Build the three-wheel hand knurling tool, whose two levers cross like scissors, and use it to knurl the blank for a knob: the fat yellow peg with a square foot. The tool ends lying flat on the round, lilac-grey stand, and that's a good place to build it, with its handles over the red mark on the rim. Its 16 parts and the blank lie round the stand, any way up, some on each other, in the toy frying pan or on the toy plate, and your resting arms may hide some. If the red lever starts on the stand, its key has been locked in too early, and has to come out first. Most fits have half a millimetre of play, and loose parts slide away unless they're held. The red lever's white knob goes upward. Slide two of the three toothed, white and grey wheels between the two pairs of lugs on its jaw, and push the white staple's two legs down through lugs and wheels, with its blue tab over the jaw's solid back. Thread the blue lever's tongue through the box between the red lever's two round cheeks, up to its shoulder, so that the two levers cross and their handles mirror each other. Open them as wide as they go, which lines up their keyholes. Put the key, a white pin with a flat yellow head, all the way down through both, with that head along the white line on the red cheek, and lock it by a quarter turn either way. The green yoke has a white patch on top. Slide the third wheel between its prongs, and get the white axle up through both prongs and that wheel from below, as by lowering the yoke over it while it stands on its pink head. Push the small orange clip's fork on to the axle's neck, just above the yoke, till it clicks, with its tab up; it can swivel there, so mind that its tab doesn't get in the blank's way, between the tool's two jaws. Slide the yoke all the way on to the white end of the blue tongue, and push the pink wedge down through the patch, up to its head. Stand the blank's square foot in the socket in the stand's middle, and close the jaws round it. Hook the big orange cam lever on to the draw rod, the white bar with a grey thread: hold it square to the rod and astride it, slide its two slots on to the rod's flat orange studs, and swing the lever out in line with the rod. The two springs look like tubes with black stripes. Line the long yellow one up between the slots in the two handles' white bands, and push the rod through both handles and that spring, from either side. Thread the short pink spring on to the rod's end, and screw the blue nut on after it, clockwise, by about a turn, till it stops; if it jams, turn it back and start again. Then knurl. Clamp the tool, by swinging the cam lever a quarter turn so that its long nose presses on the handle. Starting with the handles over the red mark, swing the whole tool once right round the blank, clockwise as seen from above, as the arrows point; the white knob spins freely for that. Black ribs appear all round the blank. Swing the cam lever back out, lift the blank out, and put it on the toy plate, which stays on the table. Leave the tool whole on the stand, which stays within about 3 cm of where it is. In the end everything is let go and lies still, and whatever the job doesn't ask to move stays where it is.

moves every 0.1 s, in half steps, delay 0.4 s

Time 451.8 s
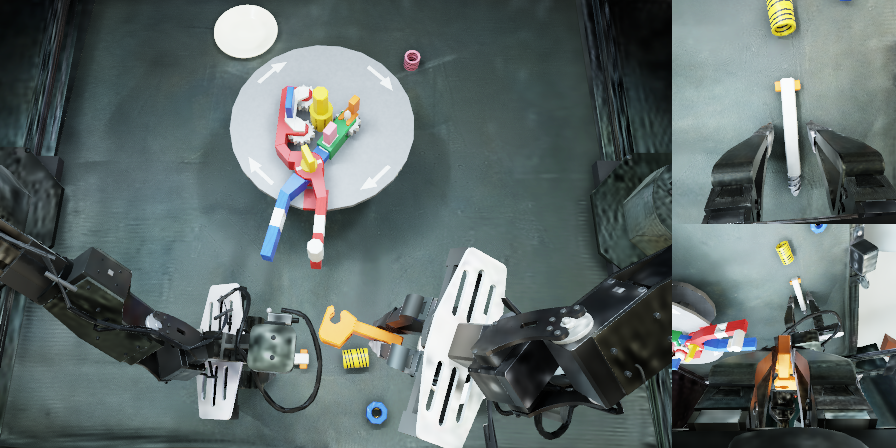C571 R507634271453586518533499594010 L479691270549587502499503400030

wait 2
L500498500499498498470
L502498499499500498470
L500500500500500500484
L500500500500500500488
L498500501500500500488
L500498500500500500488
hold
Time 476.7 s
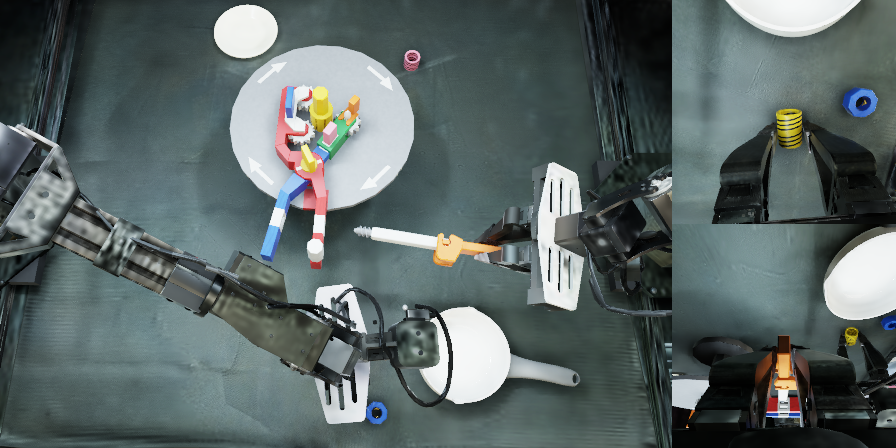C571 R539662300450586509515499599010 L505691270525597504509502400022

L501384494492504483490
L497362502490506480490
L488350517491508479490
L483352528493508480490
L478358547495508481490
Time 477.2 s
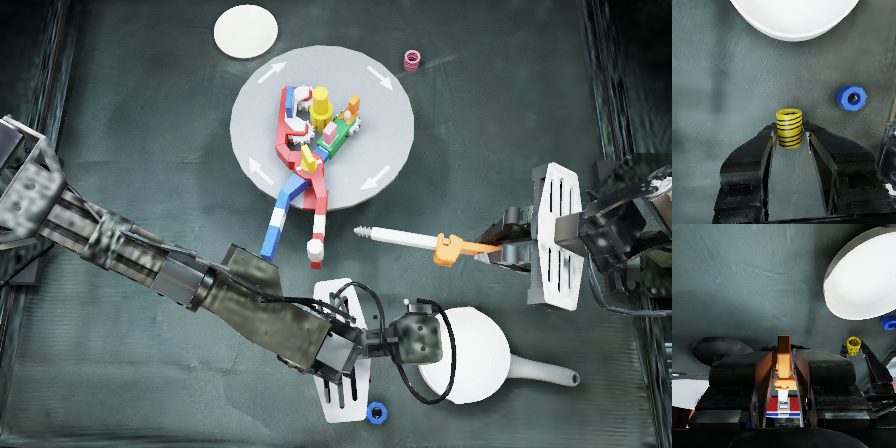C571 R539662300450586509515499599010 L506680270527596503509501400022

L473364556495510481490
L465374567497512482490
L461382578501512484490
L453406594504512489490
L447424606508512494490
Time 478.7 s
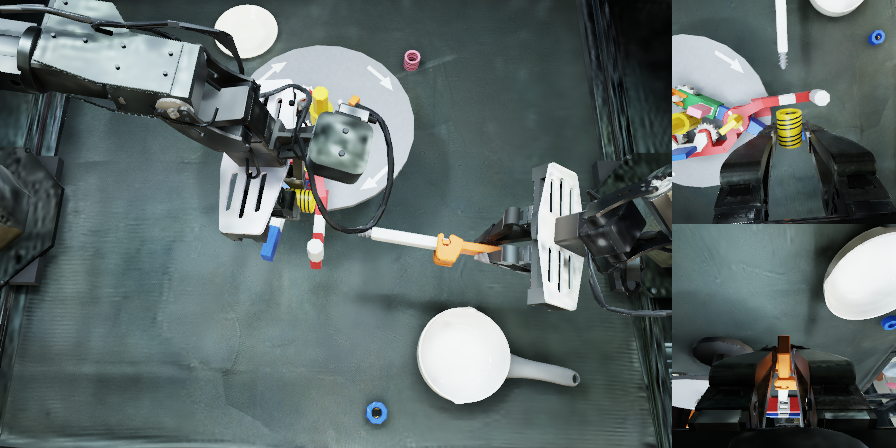C571 R539662300450586509515499599010 L489647306530595497484502401022

L494518499
L496516498
L494516499
L494514499
L496510498
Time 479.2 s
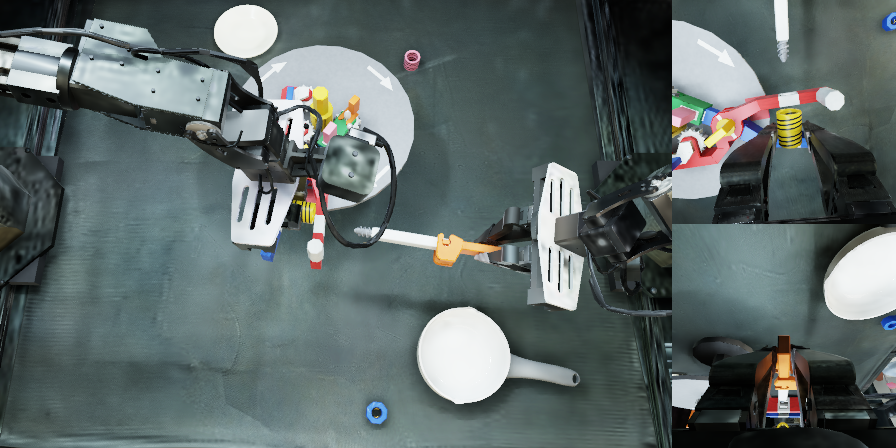C571 R539662300450586509515499599010 L489653306527596497484502401022

L497508500
hold
hold
hold
hold
hold
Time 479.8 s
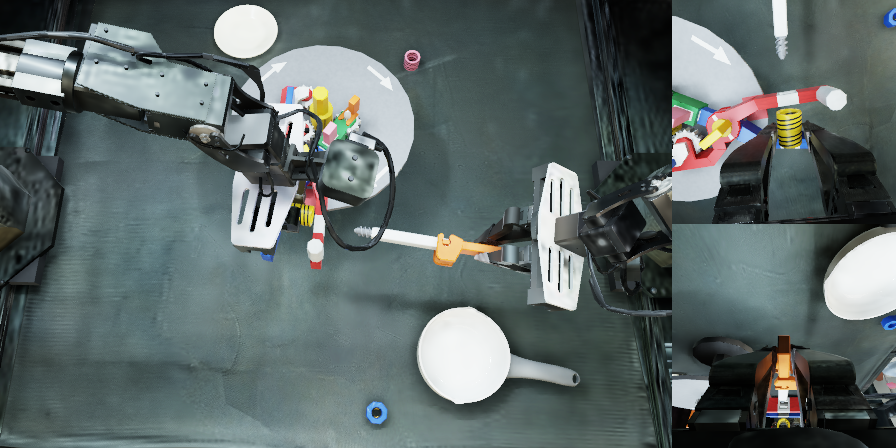C571 R539662300450586509515499599010 L488655306526597497483501401022

R493498500 L500502500
R488502501 L496508498
R481498502 L497510500
R476494501 L496512498
R473492501 L499514498
R474492499 L500512497
R474492499 L502516499
R476492498 L499518498
R480492500 L499514498
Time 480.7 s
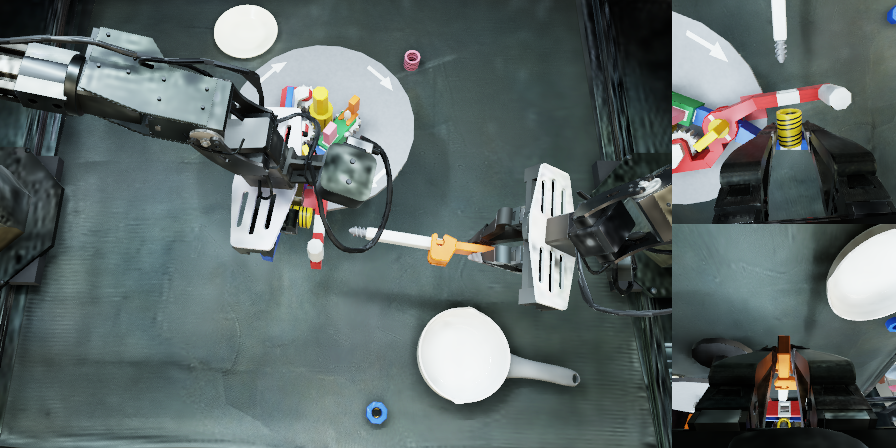C571 R536664301451587509515498599010 L487657306525597497483501401022

R484490499 L502514499
R490490500 L499516498
R492490499 L500516497
R493492498 L499510498
R493492498 L500506497
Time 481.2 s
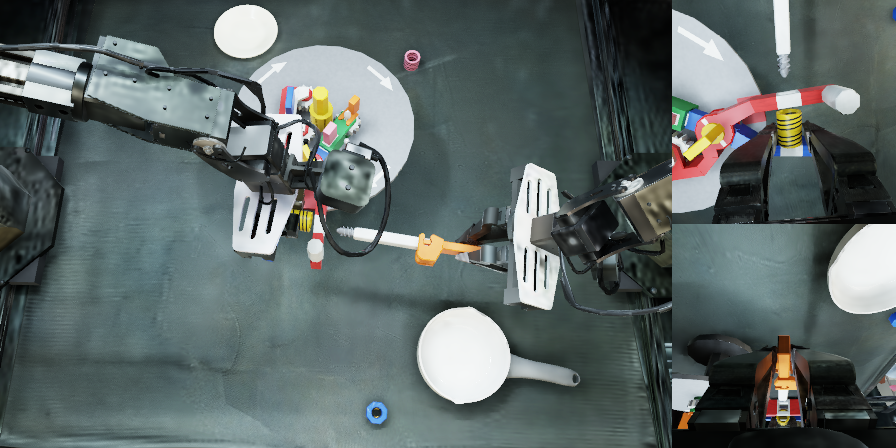C571 R533664301451587509515498599010 L487660306525597497484501401022

R493492498
R493492498
R497494500
R497498500
hold
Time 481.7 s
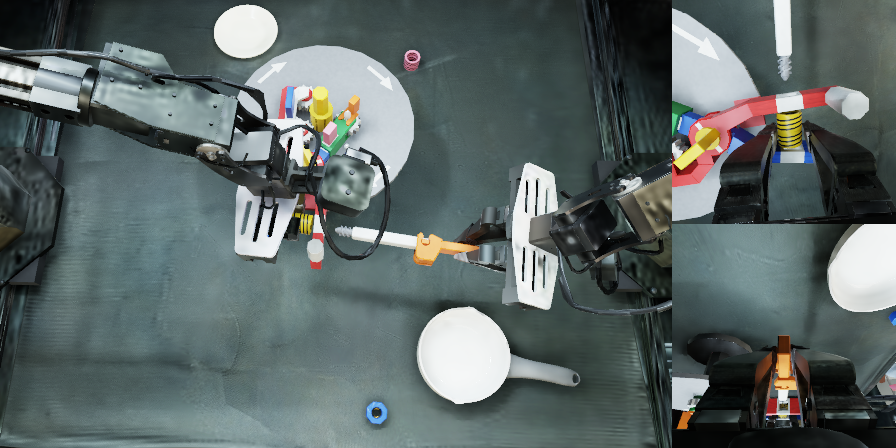C571 R533663301450586509515498599010 L487663306525597497484501401022

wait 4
R497498500 L500498497
R494498502 L499496498
R490498503
R487500503
R484500502
R484498502
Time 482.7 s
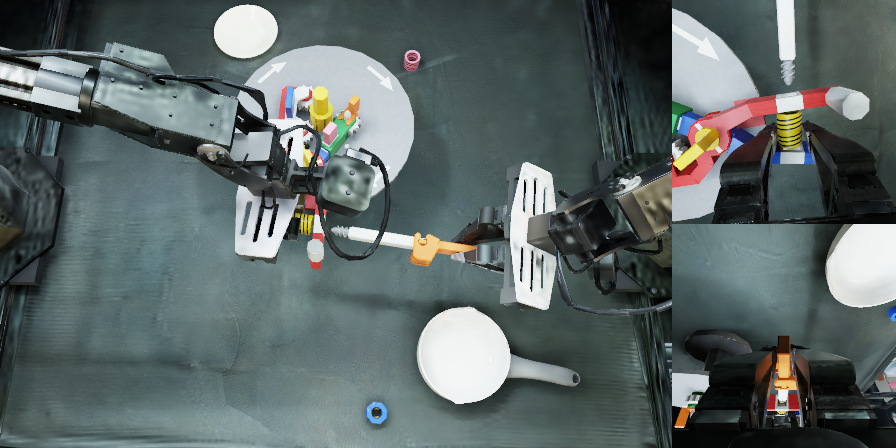C571 R532662300450586509515499599010 L487663306525597497484501401022

R484498502
R484500502
R484500502
R484500502
R484500502
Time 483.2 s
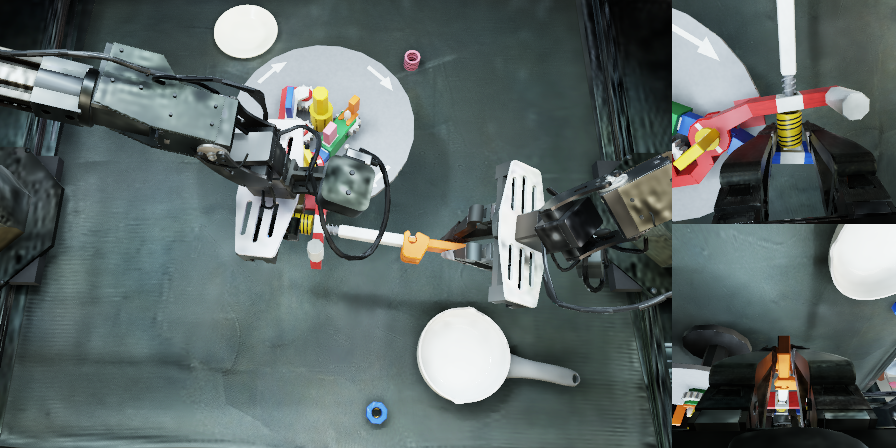C571 R528662301450586509515498599010 L487663306525597497484501401022

R485500504
R490498503
R496498501
hold
hold
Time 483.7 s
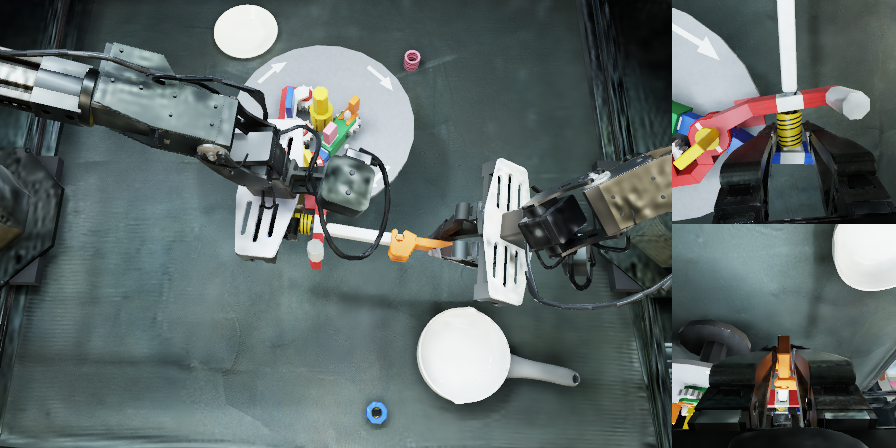C571 R525663302450586509515498599010 L487663306525597497484501401022

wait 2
R494498499
R488500501
R484500502
R482500503
R482498503
R482500503
R484500502
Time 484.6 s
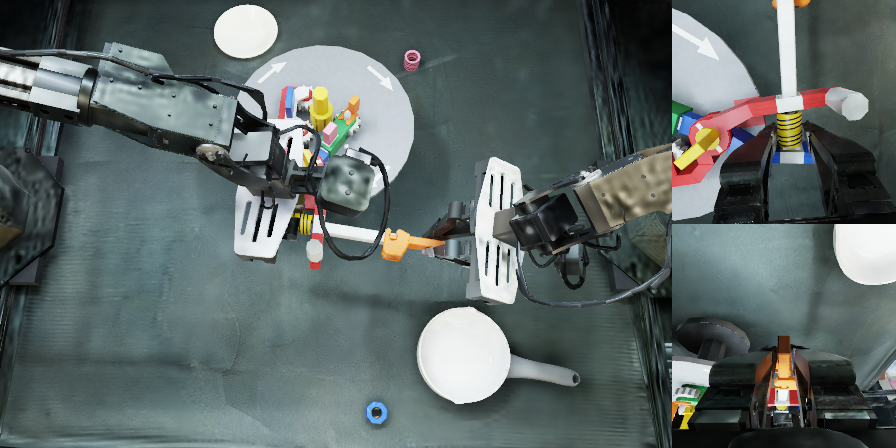C571 R523662302450586509515499599010 L487662306525597497483501401022

R482500503
R488500501
R494498502
hold
hold
